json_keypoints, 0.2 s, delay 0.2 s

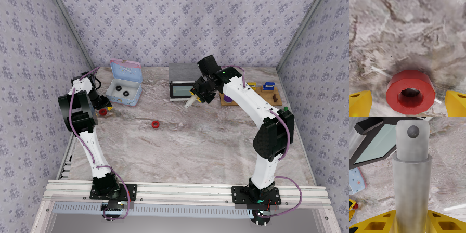R 384 -51 198, 34 35 -87, -51 -71 -49, 24. L 409 447 18, 1 0 -100, 54 -84 1, 65. Camera -167 13 906, 53 4 -85, 3 -100 -2
{"right": {"points": [343.3, -93.2, 302.5, 395.4, -35.1, 208.8, 373.3, -66.2, 187.4]}, "left": {"points": [407.7, 447.4, 138.2, 432.0, 411.3, 18.5, 386.0, 482.8, 17.8]}}

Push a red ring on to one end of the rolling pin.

{"right": {"points": [343.5, -93.1, 302.5, 392.4, -39.3, 205.7, 376.4, -61.8, 190.3]}, "left": {"points": [410.3, 449.0, 134.7, 434.2, 410.8, 15.5, 389.0, 483.8, 14.0]}}
